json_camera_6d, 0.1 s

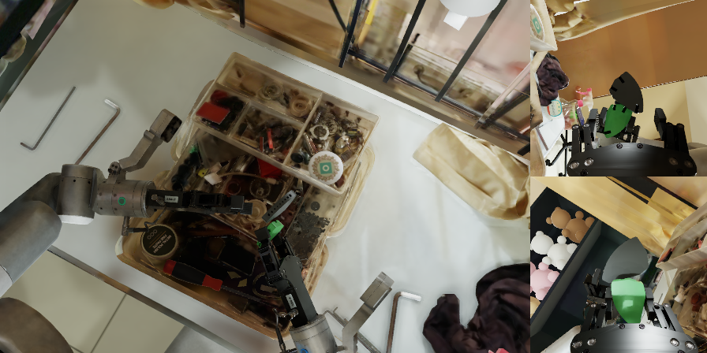R 7 88 876, -39 -91 10, 37 -6 93, 35. L -40 42 879, 98 6 -17, -16 -18 -97, 65. Camera 1135, 0 -29 -96
{"right": {"position": [0.007, 0.088, 0.876], "rotation": [0.844, -0.399, -0.359, 0.367, -0.059, 0.929], "gripper": 0.035}, "left": {"position": [-0.040, 0.042, 0.879], "rotation": [0.087, -0.983, 0.163, -0.155, -0.175, -0.972], "gripper": 0.065}}

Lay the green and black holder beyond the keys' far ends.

{"right": {"position": [0.007, 0.088, 0.876], "rotation": [0.844, -0.399, -0.358, 0.366, -0.059, 0.929], "gripper": 0.000}, "left": {"position": [-0.017, 0.045, 0.876], "rotation": [0.086, -0.982, 0.169, -0.161, -0.181, -0.970], "gripper": 0.065}}
